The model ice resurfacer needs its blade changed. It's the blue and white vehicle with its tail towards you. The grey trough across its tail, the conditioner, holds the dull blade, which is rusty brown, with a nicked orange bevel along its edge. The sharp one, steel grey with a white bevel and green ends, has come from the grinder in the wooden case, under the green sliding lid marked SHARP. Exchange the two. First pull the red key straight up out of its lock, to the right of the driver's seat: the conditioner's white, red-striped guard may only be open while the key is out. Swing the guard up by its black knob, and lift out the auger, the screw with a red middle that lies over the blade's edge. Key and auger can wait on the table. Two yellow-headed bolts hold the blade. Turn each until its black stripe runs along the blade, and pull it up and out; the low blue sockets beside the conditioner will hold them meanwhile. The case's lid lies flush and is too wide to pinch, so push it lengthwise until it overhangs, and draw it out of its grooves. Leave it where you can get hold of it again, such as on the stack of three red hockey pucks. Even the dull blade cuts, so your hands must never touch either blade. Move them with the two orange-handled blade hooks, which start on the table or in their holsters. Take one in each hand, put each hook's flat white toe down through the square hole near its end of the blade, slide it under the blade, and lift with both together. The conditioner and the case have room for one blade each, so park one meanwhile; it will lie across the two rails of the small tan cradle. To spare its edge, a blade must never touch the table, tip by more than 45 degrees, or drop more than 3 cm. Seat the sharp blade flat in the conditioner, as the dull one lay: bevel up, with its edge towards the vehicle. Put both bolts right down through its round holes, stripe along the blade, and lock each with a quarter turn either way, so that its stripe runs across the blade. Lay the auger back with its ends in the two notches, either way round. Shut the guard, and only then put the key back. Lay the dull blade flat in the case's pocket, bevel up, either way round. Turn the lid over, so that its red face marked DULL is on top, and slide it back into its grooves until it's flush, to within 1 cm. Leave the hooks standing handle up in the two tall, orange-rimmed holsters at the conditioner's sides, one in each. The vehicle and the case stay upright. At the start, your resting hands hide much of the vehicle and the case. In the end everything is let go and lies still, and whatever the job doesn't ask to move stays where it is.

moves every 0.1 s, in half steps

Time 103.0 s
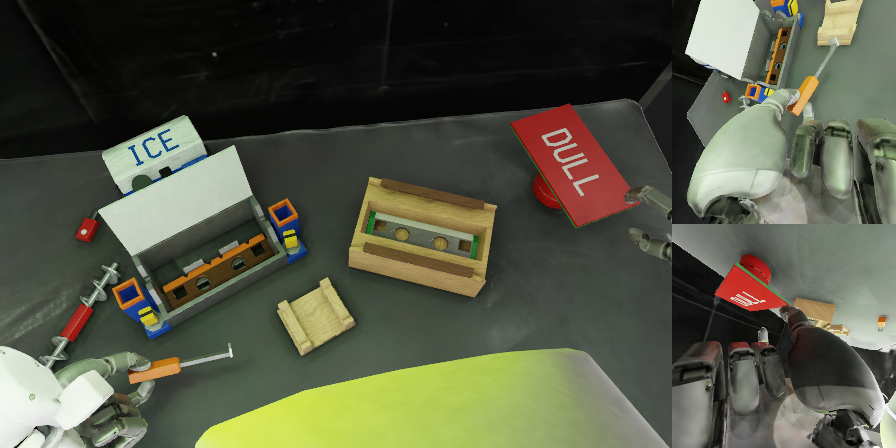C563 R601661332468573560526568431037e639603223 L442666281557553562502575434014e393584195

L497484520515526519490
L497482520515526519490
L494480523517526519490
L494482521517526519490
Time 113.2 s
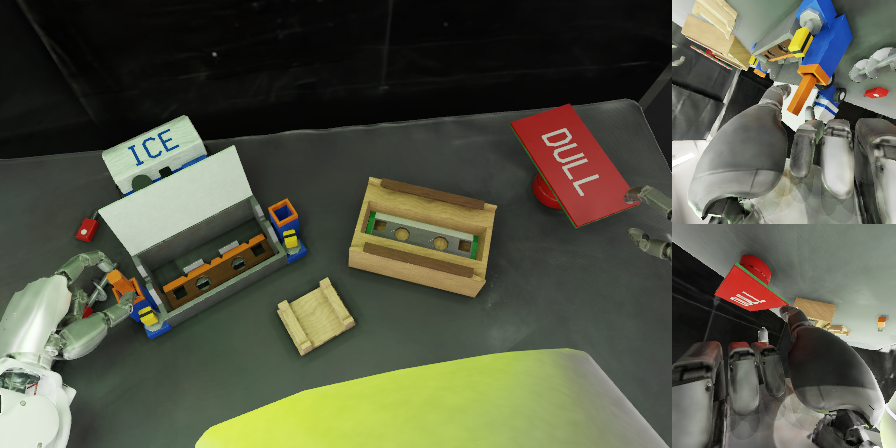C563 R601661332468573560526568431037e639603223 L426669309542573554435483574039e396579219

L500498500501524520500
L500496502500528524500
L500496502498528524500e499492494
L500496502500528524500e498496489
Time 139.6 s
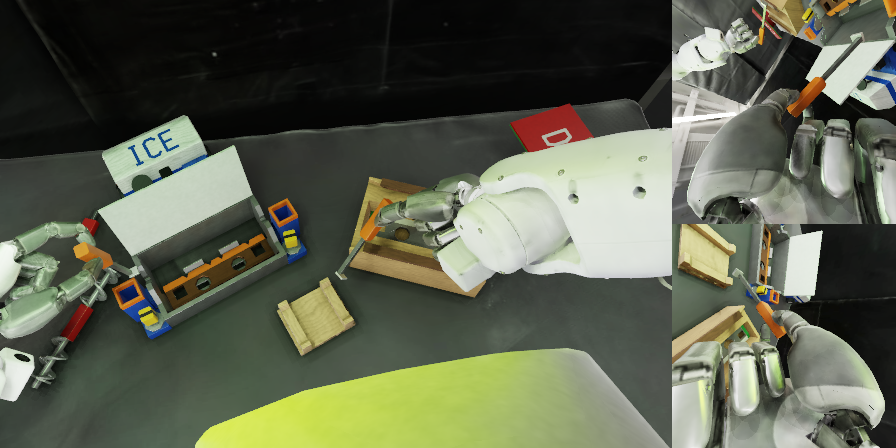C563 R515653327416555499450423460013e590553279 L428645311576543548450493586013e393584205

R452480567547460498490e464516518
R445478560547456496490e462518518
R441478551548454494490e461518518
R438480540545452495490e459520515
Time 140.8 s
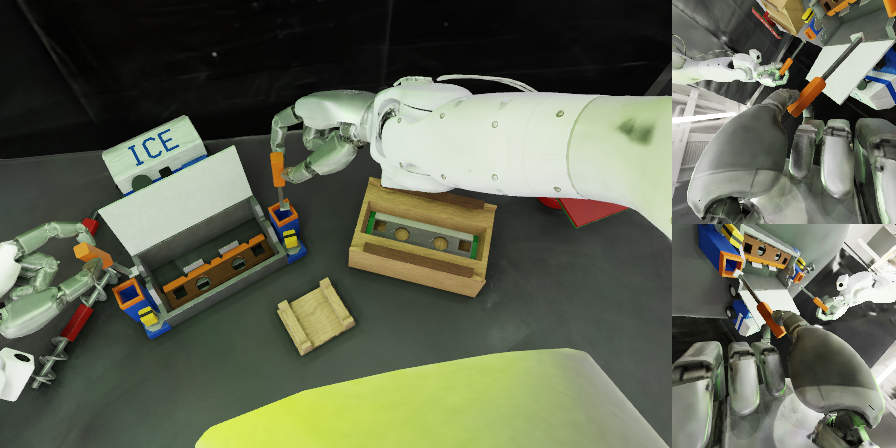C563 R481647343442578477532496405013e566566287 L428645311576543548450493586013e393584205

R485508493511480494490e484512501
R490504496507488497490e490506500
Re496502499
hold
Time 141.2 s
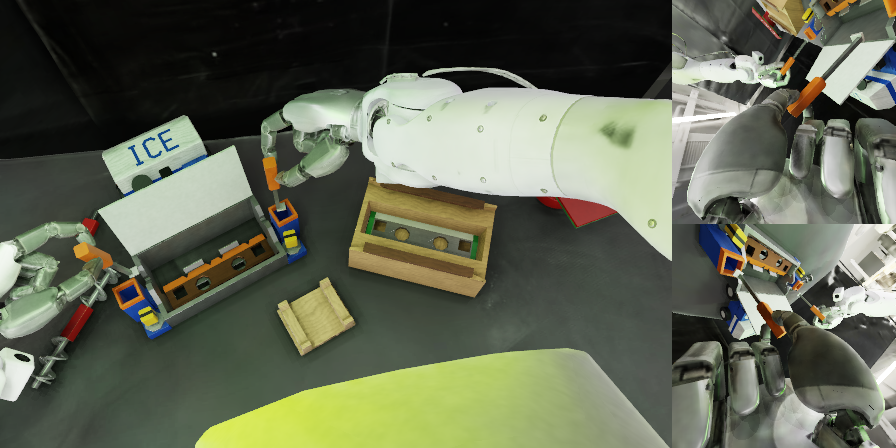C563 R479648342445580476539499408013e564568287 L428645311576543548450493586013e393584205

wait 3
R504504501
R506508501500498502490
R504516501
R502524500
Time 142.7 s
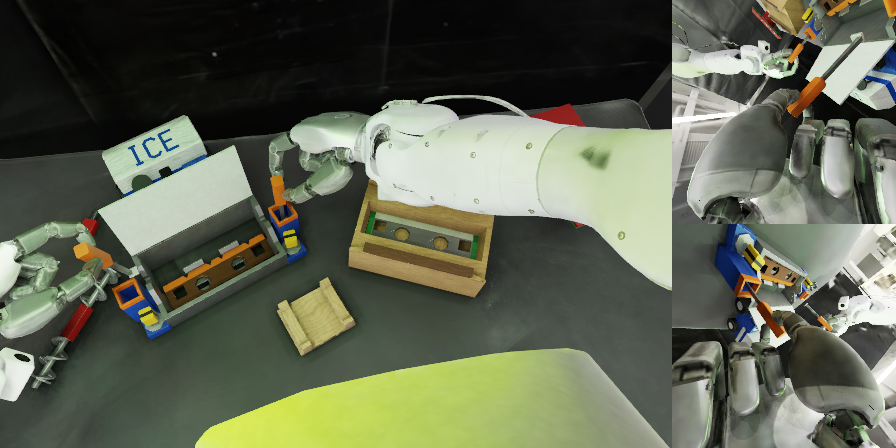C563 R480660342444579475540499408013e565578289 L428645311576543548450493586013e393584205

R500518500e510524502
R500516500e512524502
R504510503
R502508500
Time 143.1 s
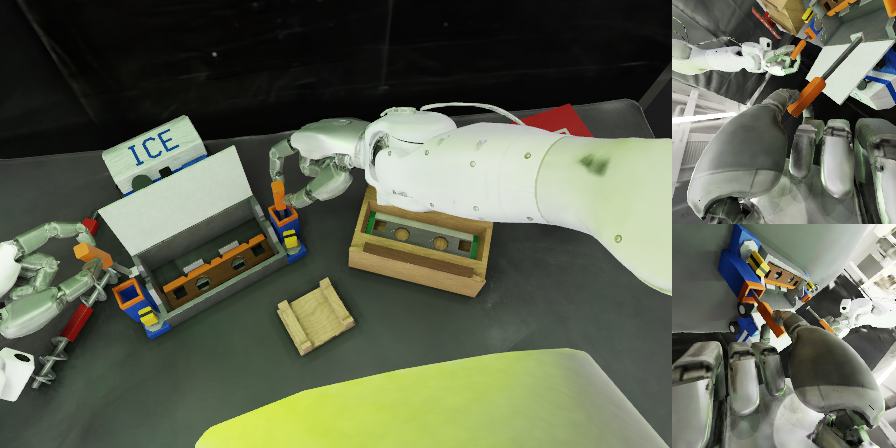C563 R480663342444579475540499408013e566582289 L428645311576543548450493586013e393584205

R500510500
R500512502
R500510500
R500508500
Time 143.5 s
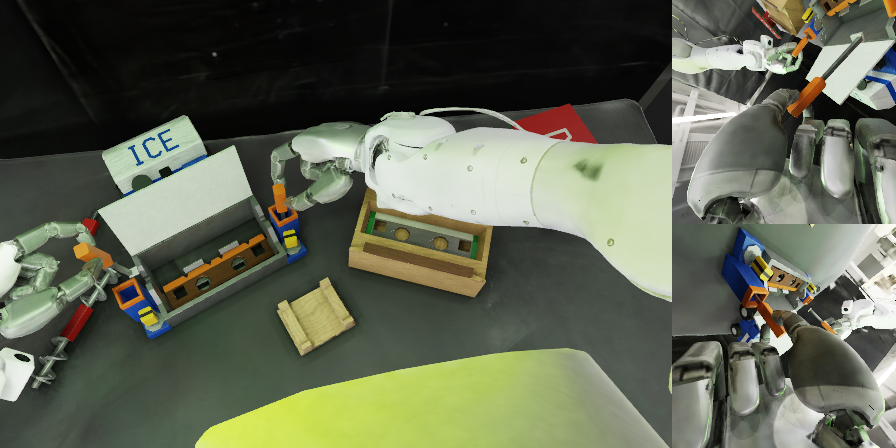C563 R481665342444579475540499408013e566583289 L428645311576543548450493586013e393584205

R500508500
R500508500e508516499
R500506500e510516500
R502506502
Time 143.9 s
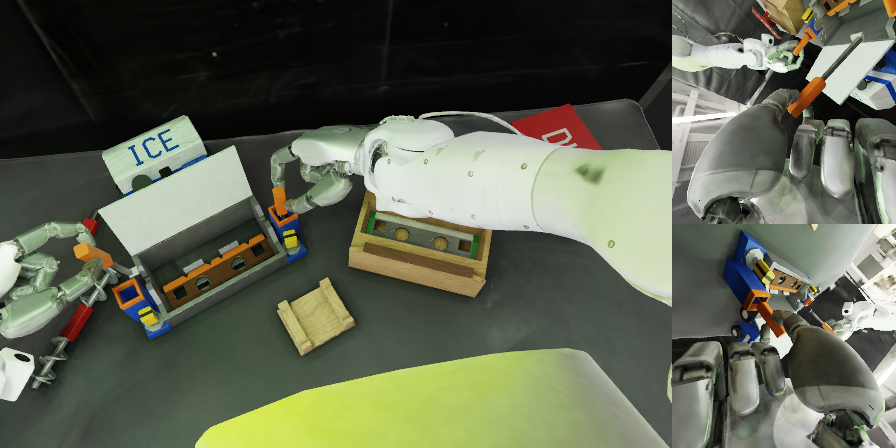C563 R480666342444579475540500408013e567586289 L428645311576543548450493586013e393584205

R502504502
R500506500
R500506500
R500502500500500500523
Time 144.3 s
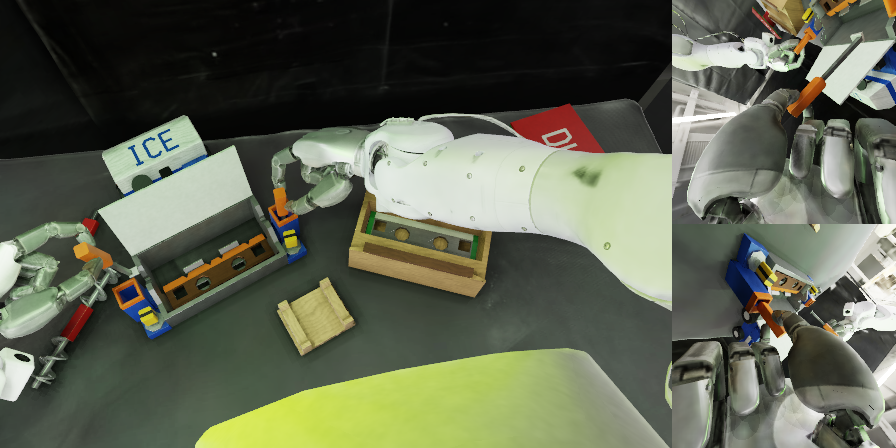C563 R481667342444579475540499408013e567587289 L428645311576543548450493586013e393584205

R500500500500500500523
R500500500500500500517
hold
hold
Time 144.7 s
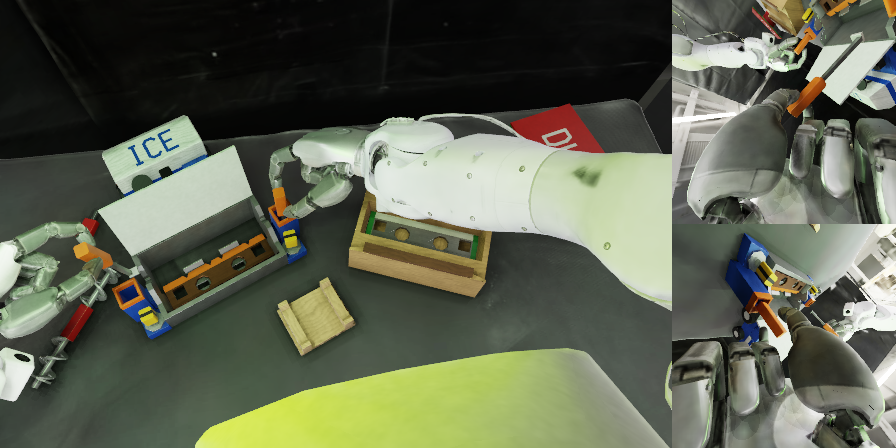C563 R481667343444579475540499408032e567587289 L428645311576543548450493586013e393584205

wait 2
R498498500496504511500
R496496499494510521500
R500498500494514523500
R499498496492512525500
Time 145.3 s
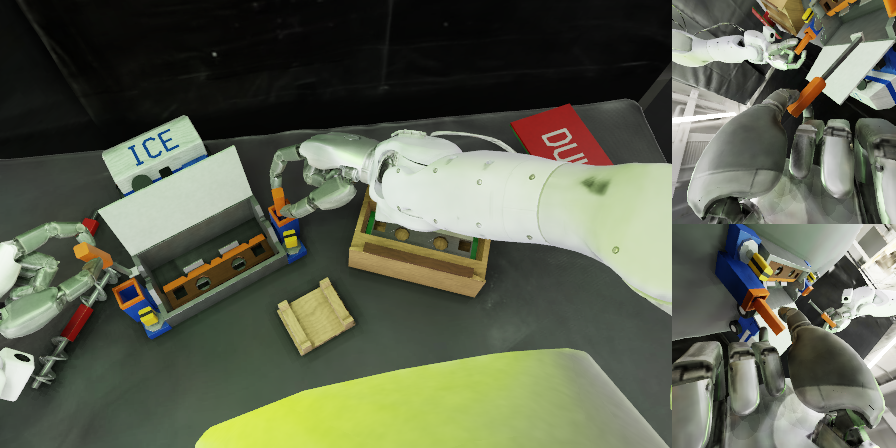C563 R480666342431569477533501406032e570591288 L428645311576543548450493586013e393584205

R498498498492512525500
R496496497492512523500
R498498498496506513500
Re511514498
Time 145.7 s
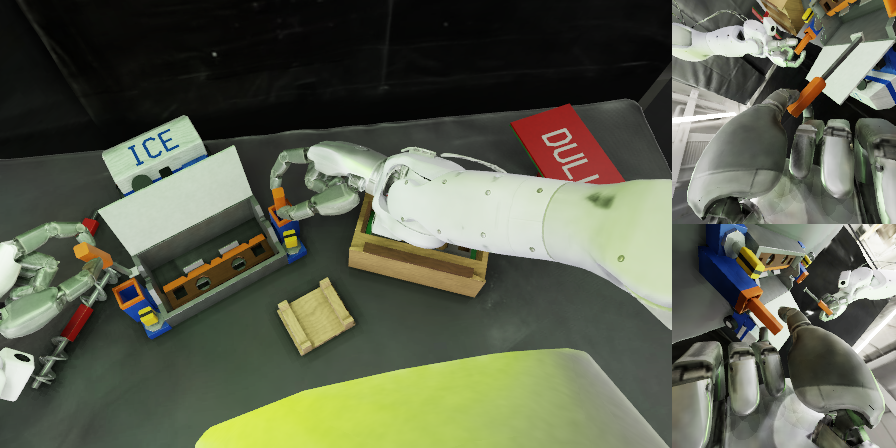C563 R479666342422558478528501404032e573596288 L428645311576543548450493586013e393584205

Re509510497
hold
hold
hold
R500502502500514500500
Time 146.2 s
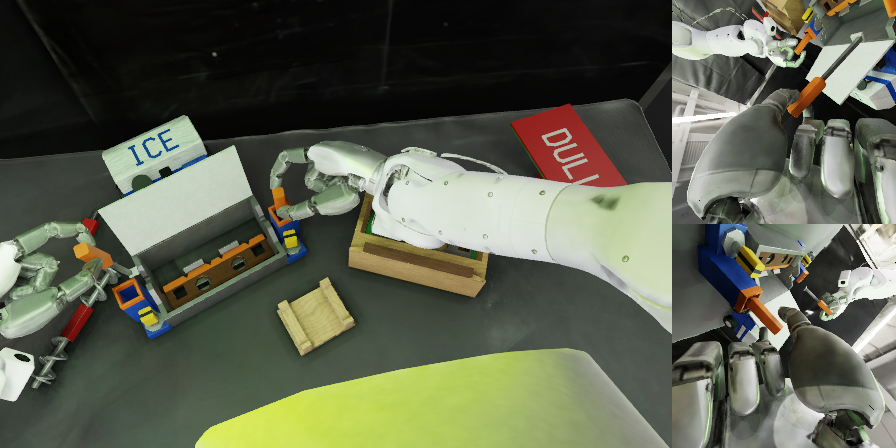C563 R479666342421558480525501403032e574597287 L428645311576543548450493586013e393584205

R500502502500526500500
R498502498498516500500
R496504497
R496504497
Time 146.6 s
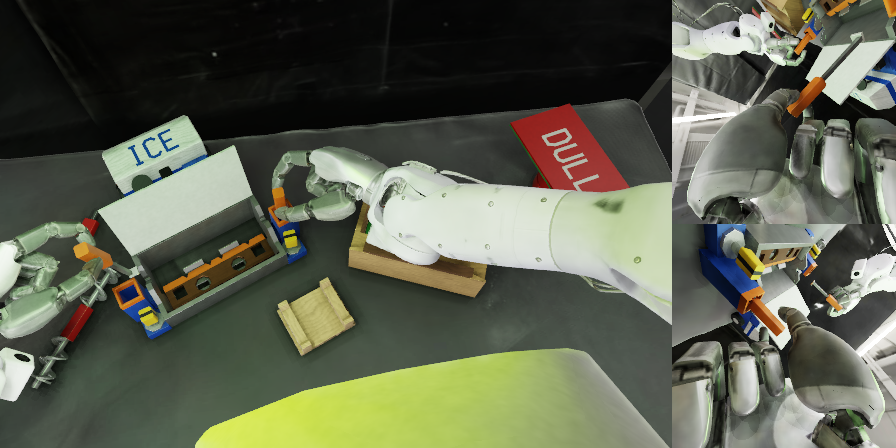C563 R479667342420559487516500401032e575596288 L428645311576543548450493586013e393584205

R498504500
R498502502
hold
hold
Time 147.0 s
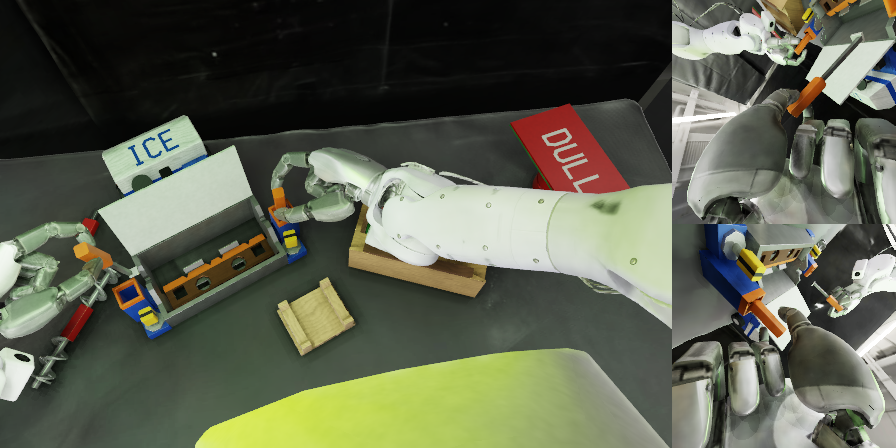C563 R479667342420559487516501401032e575597287 L428645311576543548450493586013e393584205

hold
R498500500500500500467
R500500500502500500467
R500500500500500500488
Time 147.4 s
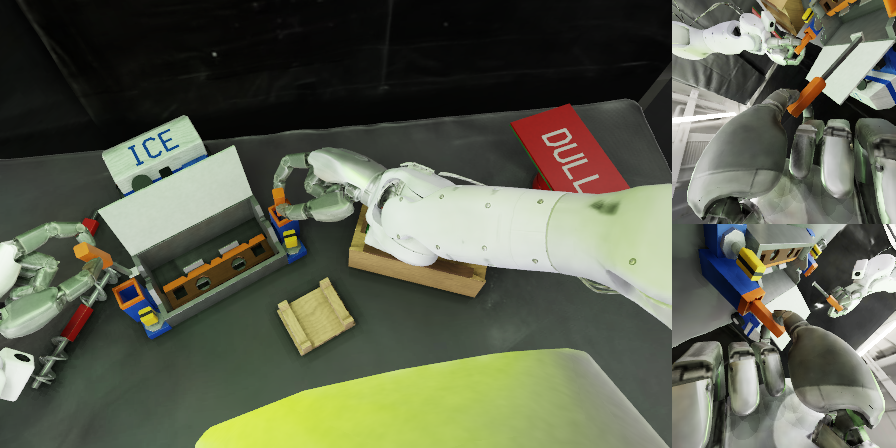C563 R479667342420558488516501401015e575597288 L428645311576543548450493586013e393584205

R500500500500500500488
R500500500500500500488
R500488500
R500474500
R500454500
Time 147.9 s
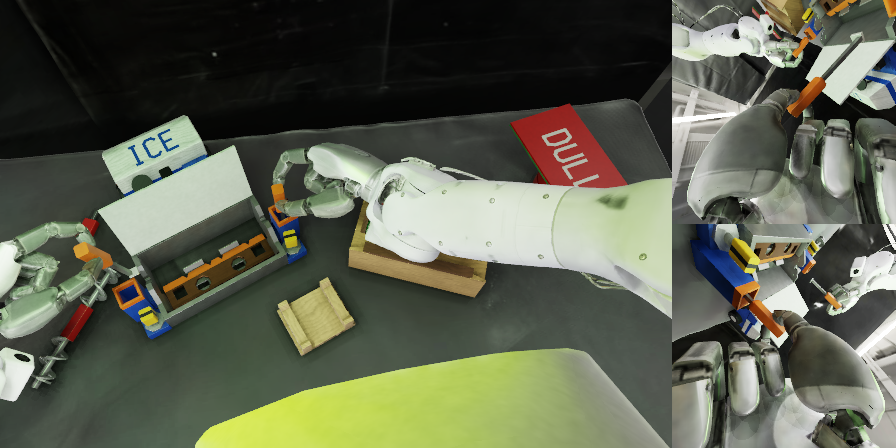C563 R479663342420559488516501401015e576593288 L428645311576543548450493586013e393584205

R500438498
R500416500
R502404500
R502444500
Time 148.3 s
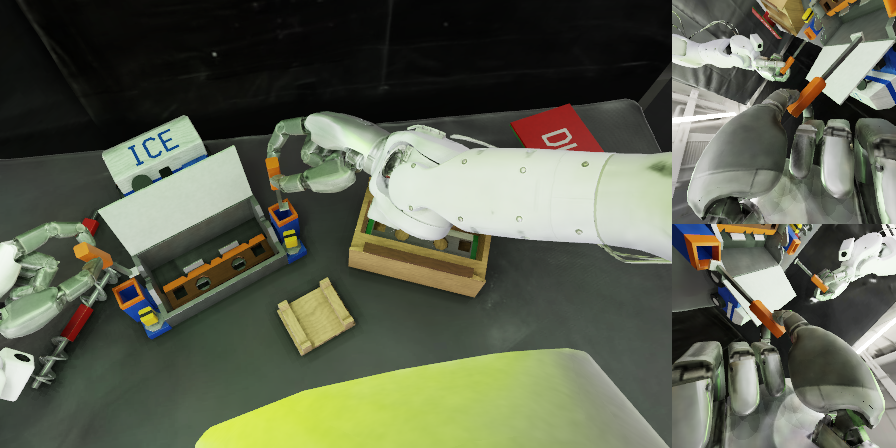C563 R479648342420559488516501401015e581583288 L428645311576543548450493586013e393584205

R500488500
hold
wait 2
R489504492500494500490e496510501
R467514480502478502490e484534501
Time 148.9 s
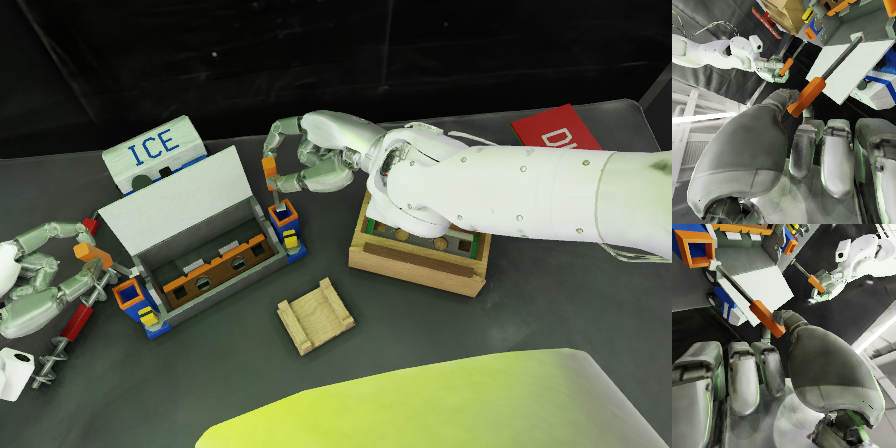C563 R476647341420558484521501402015e580585288 L428645311576543548450493586013e393584205

R452526470504464503490e471562501
R452544459502460500490e464578496
R467558458498464500490e463580490
R482558462494472499490e470570487
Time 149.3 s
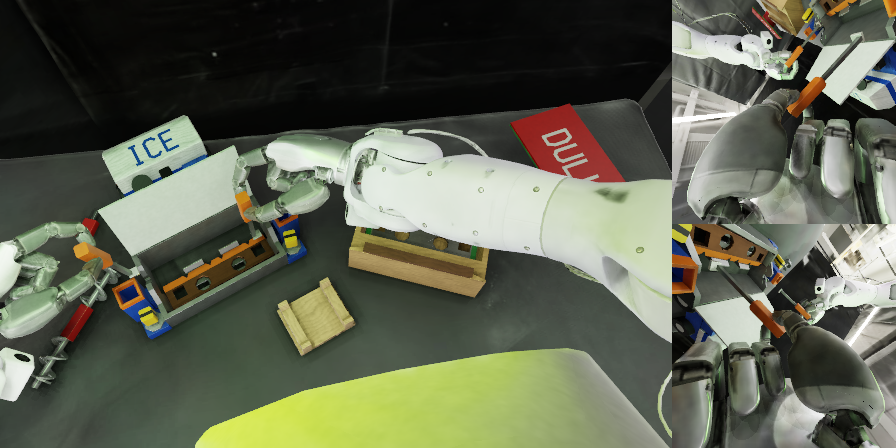C563 R469655333427558465545502410015e574598287 L428645311576543548450493586013e393584205

R494540477494484499490e482544489
R499516492e493516495
hold
hold
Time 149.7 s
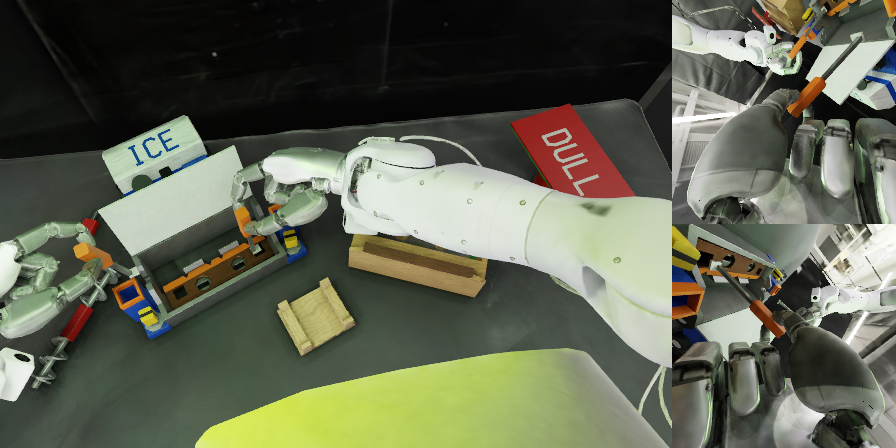C563 R468660330430557458551500414015e571604286 L428645311576543548450493586013e393584205

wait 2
L517520507493498503490e501498518
L556564520482494509490e508492560
L582594520473492514490e517492592
L568578507478496510490e518494576
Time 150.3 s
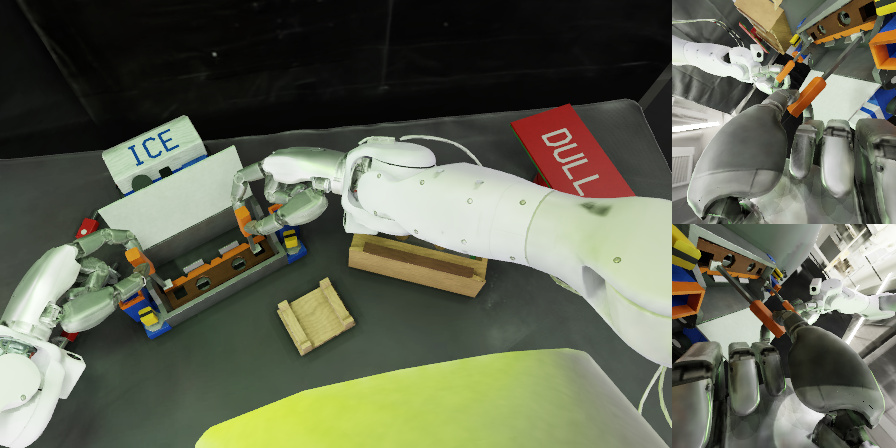C563 R468660330429557458551500414015e571604286 L439659314570555545446501584013e395583217

L530532501491500505490e509498532
L506506499
hold
hold
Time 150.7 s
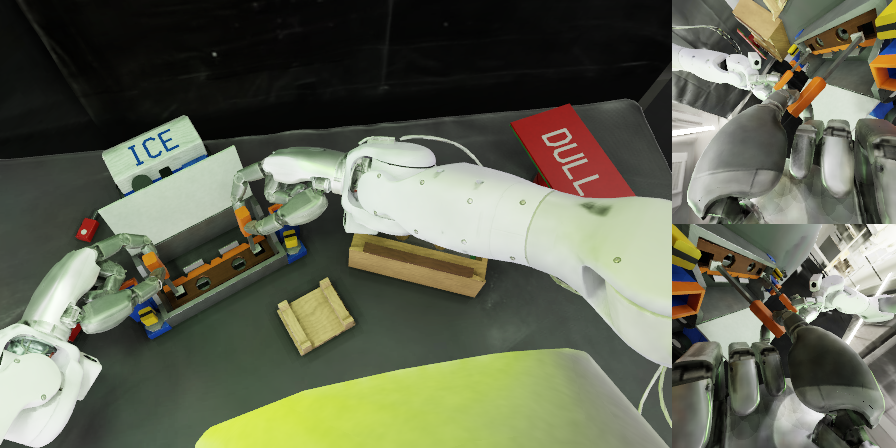C563 R468660330429557458551500414015e571604286 L442661314570557544446502584013e396582221

hold
R500502502502502498490 L500502498502496500490
R500504502 L500504498504490503490
R500504500500504498490 L498504498504490503490
R500506500 L500506498
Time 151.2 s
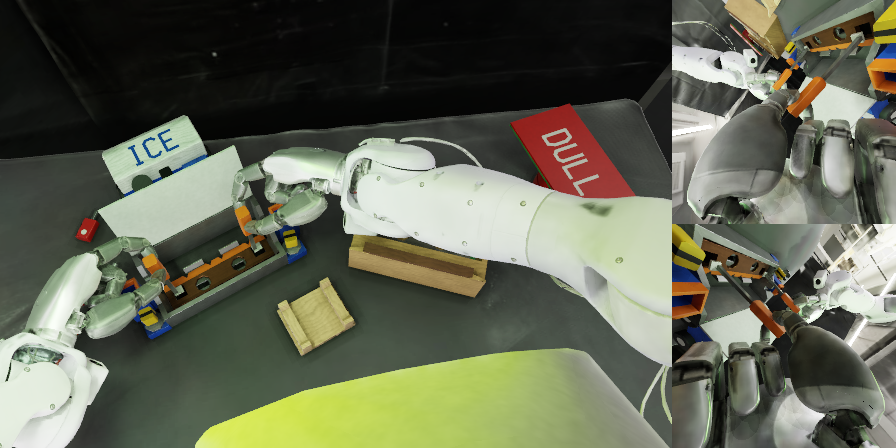C563 R468661331429559461549500413015e572604286 L441662314567557549441499581013e396583221

R502506500 L500508500
R500508500 L500506502
R500508500 L500506500
R500506500 L500506500e497512493
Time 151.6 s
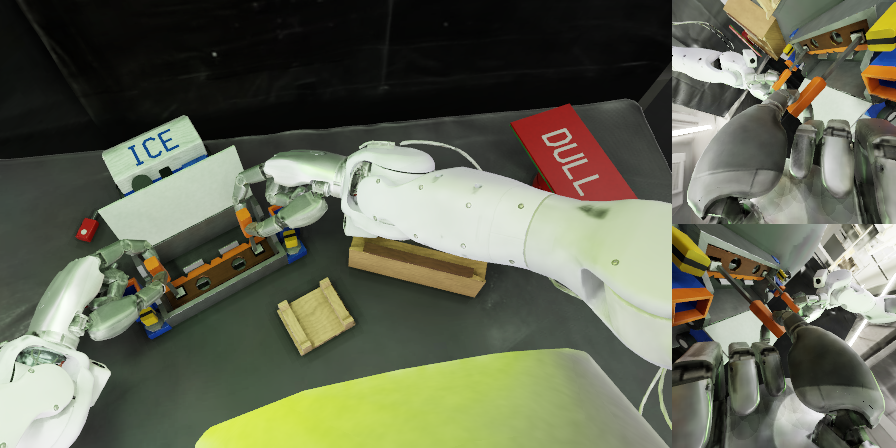C563 R468662331429559461549500413015e571604286 L442663314567557549441499581013e396584221

R500506500 L500506502e497512491
R500506500 L498508500
R500508500e501516494 L500506500
R500508498e501516494 L500506500
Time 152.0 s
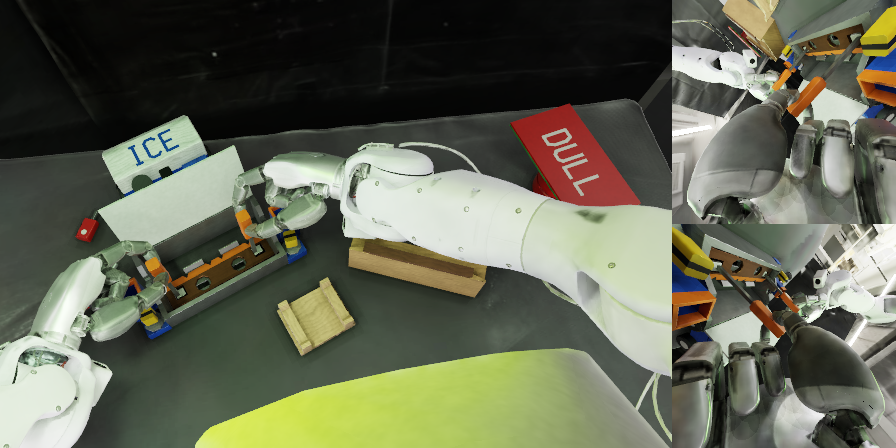C563 R468663331429559461549500413015e571606285 L441665314566557549441499581013e396586221

R502508500 L500506500
R502506502 L500506500
R500506500 L500504500
R500506500 L500504500
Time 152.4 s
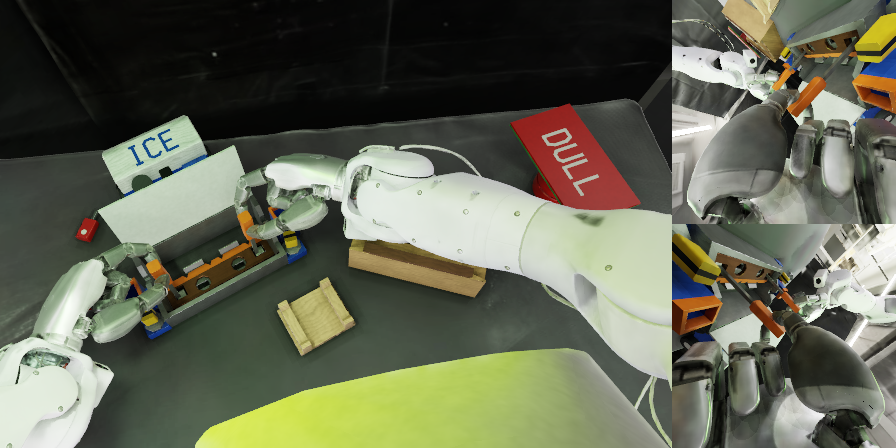C563 R468664331429559461548500413015e571607285 L441666314566557549441499581013e396586221

R500508498 L500506502
R500506498 L500504502e499512494
Le498510489
hold
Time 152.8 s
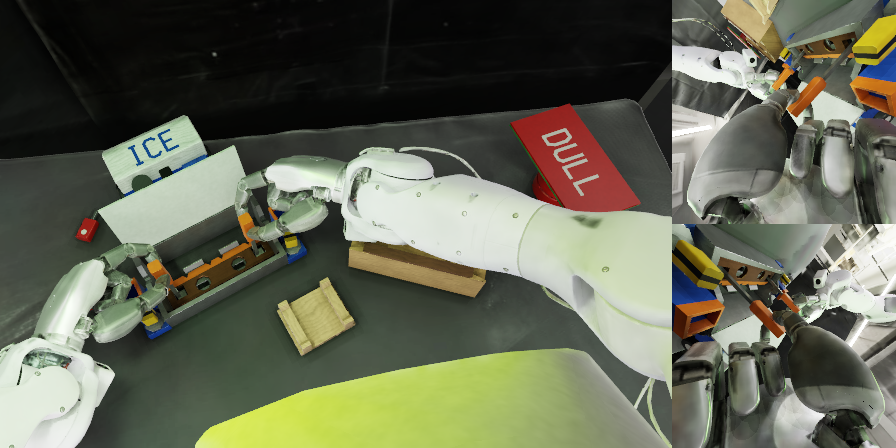C563 R468665331429559461549500413015e570608285 L441667314566557549441499581013e396588221

hold
hold
R506500503 L506500503
R509500508 L511500506
R511500508 L511500506
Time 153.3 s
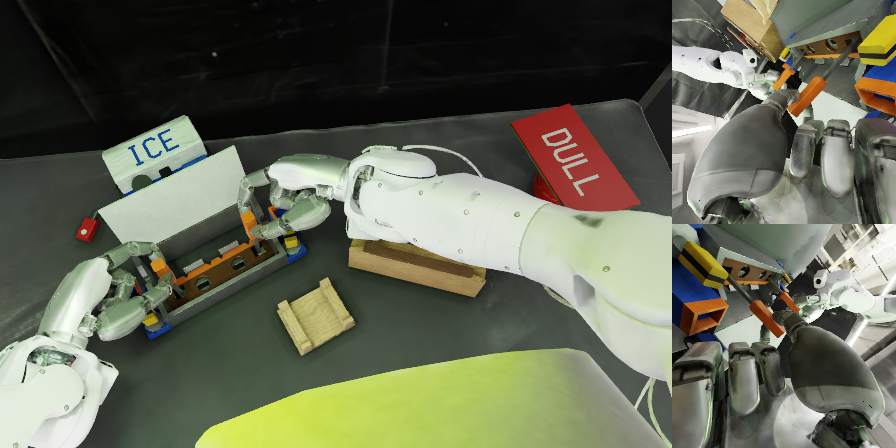C563 R469665332429559461549500413015e571608285 L442667314566557549441499581013e397588222

R511500506 L509500506
R508498503 L505498505
L502496502
R500496500 L500494500
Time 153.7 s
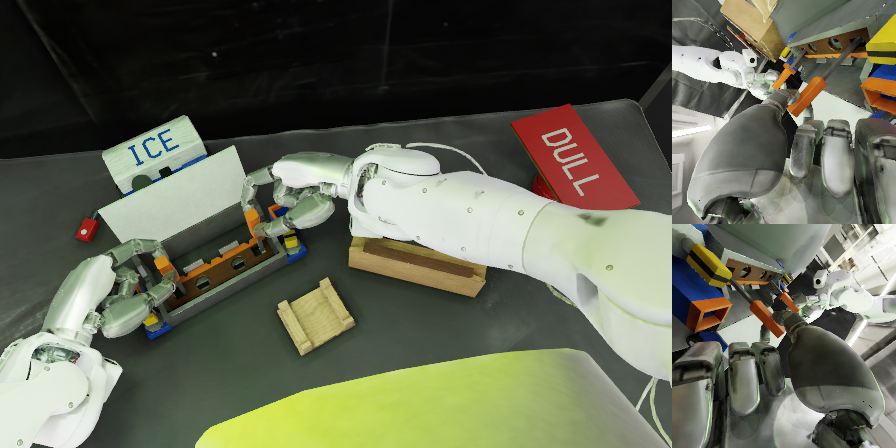C563 R470665332429559461549500413015e571608285 L443667315566557549441499581013e397588222

R500494500 L502494500
R500486500 L500488500
R500482500 L500482500e493500481
R494458497503500494490e521480506 L494466497503500494490e491500468
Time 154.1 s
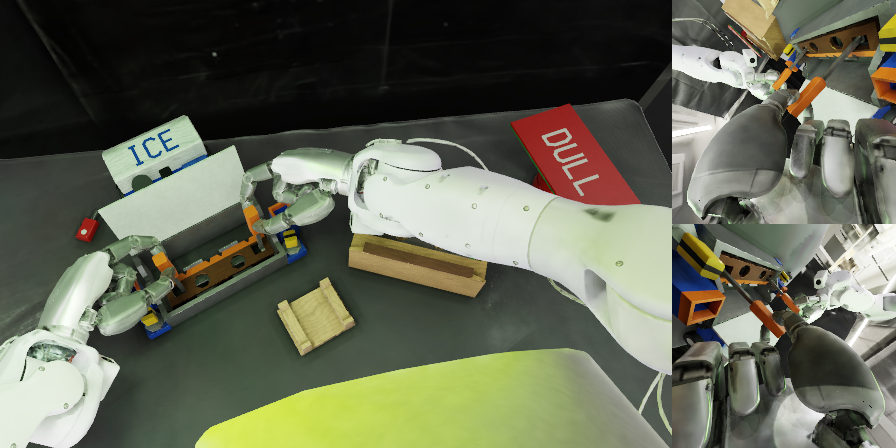C563 R470662332430560461549500413015e573605285 L443663315567556549441500581013e396587219

R489436494506500489490e529462509 L489452492508500489490
R489424494508500487490 L487442496511500486490
R489422492508500487490 L489442494509500485490
R495456495505500493490 L492466497505500493490
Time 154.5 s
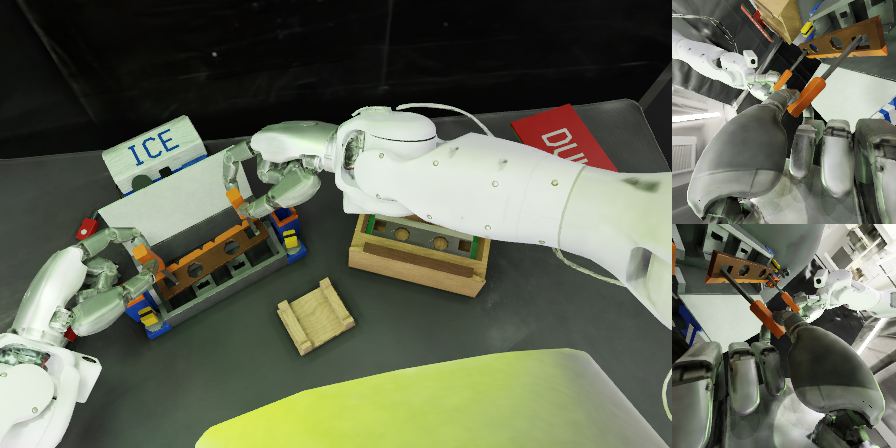C563 R467647331436568465548501413015e578596287 L441652313572547551442500581013e394586212

R498490500 L496490499
hold
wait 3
R511498494 L511498496
R522498490 L522500491
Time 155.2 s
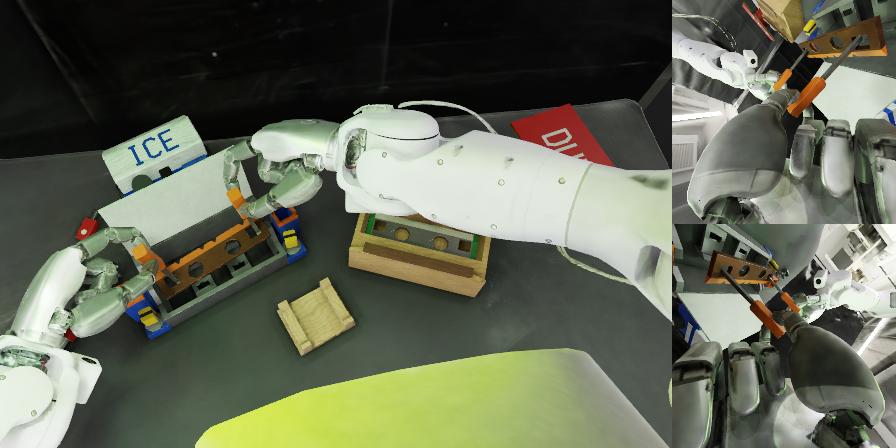C563 R469647330436568465549500413015e580595287 L443652313572546552442500581013e394586211

R526500488 L524500490
R526500488 L524500488
R526498490 L524500488
R524498490 L524500490
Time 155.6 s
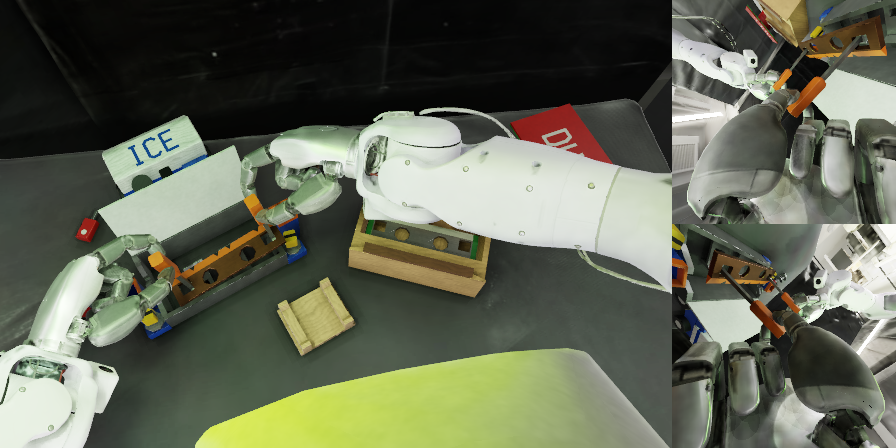C563 R474647327436568465549500413015e586594286 L448652310572546552442500581013e394586211

R524498488 L524500490
R526498488 L524500488
R515500492 L515500492
R515502492 L515502494
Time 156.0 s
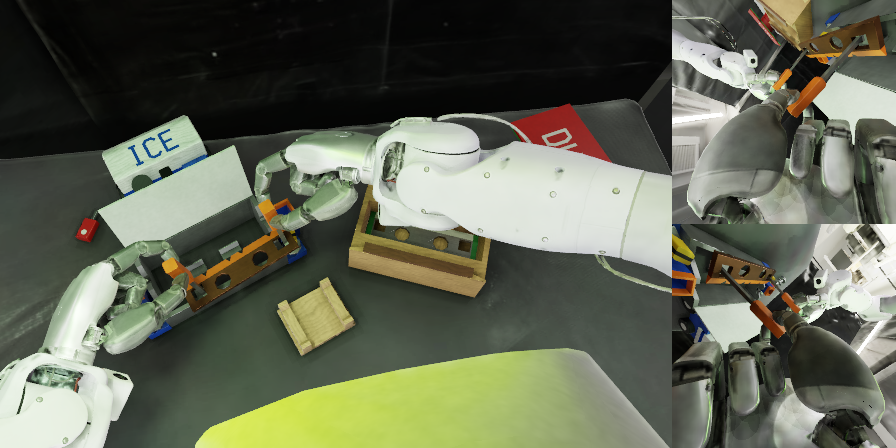C563 R479647325436568465549500413015e591593285 L453651308572546552442500581013e394586211

R522502490 L522504490500502500490
R524502488500502500490 L524504488
R524502488 L524504490
R524502488 L526504490
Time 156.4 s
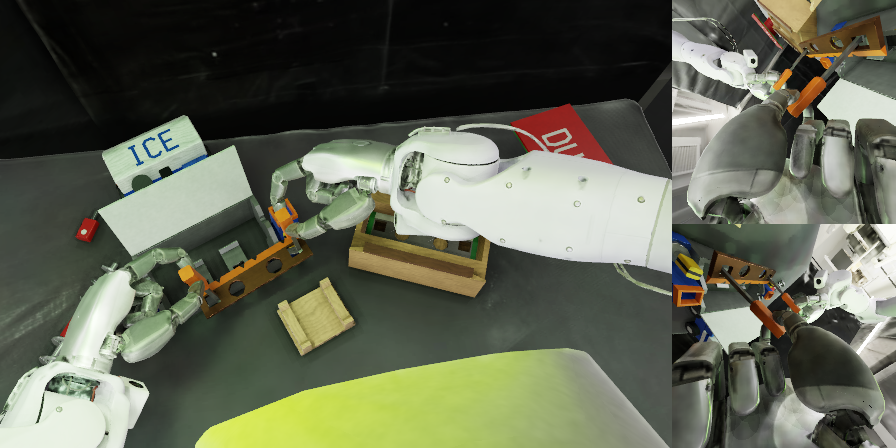C563 R483647323436568465548500412015e595593284 L457652306572546551442500582013e394587213

R524502488 L524504488e500512500
R524502488 L524504488e500512498
R515502492 L513506492
R515502492 L515504494
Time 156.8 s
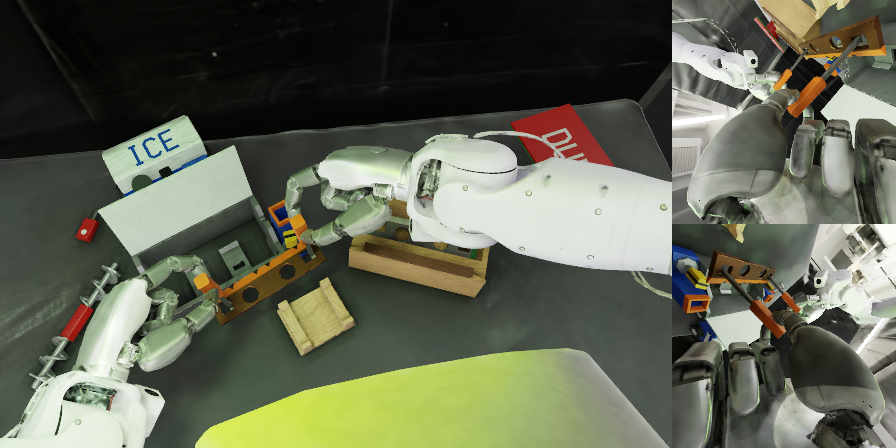C563 R488648321436568465548500412015e599592282 L462653304573546551442500582013e394588213

R520504487 L520506491
R522506488 L524508488
R524506488500502502490 L524508490
R524506488 L524508490500502500490e502514502
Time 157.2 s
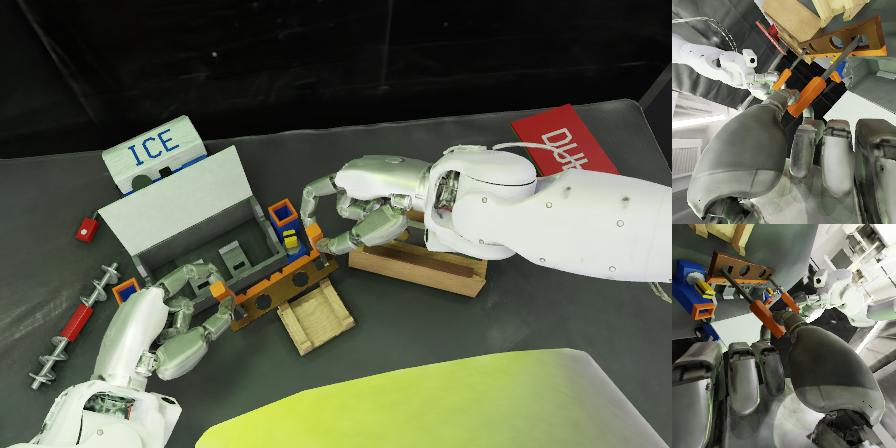C563 R493649319435568466547501412015e604592280 L467654302573546551443500582013e395589216

R522506488 L522506490e500518498
R518504489 L518508489
R516504490 L517506493
R509502493 L511504496
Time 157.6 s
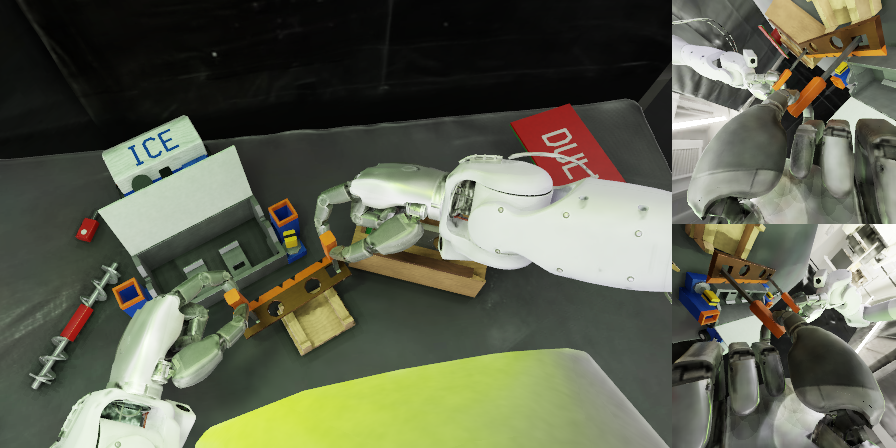C563 R497650317435568466547501412015e608592278 L471656300573546551443500582013e396592217

R509502493 L509504495
R512502492 L513504494e501514494
R512504492 L513504494e499518492
R512504492 L509506493
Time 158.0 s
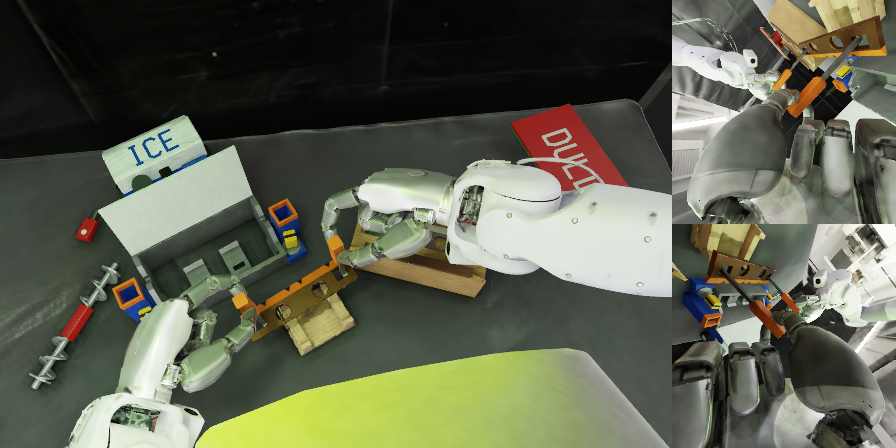C563 R500651316435568466547501412015e609592277 L473656299573546551443500582013e396594217

R511502494 L511504494
R509502495 L511504496
R507502495 L509504495
R507500493 L507502497e500516488
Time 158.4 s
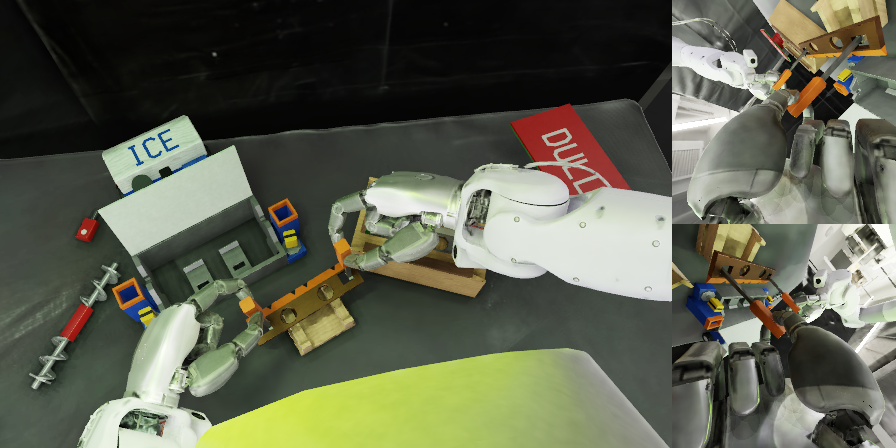C563 R501652315435568466547501412015e611592276 L475657298573546551443500582013e396595218

R505500495 L507502497e499518484
R505502495 L505506495
R505502495 L507504497
R505500495 L507502497
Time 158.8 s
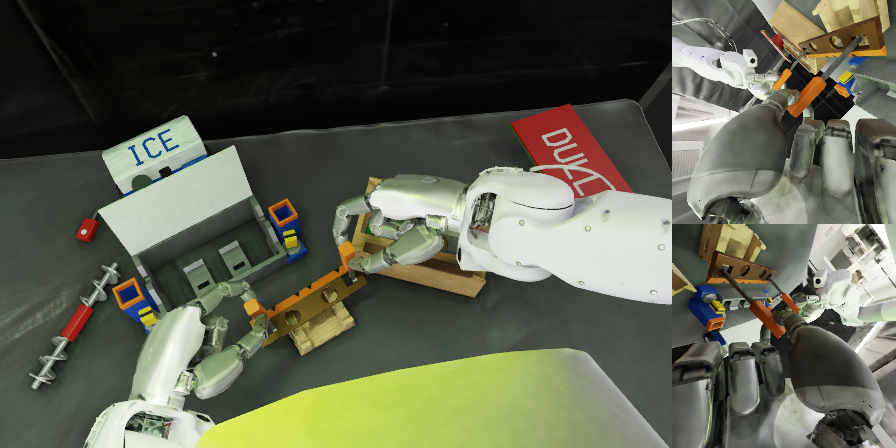C563 R503652314435568466547501412015e612592275 L476658298573546551443500582013e396598216

R505500495 L507502497
R505500497 L507502497e500514488
R505500497 L507502497500502500490e499516484
R505500495 L503506494
